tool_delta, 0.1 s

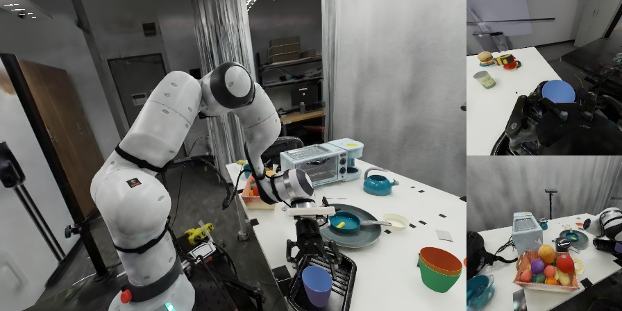R 142 522 388, -18 42 -89, -98 0 19, 88. Camera 607, -5 31 95, 99 17 0

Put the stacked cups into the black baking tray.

R502500496
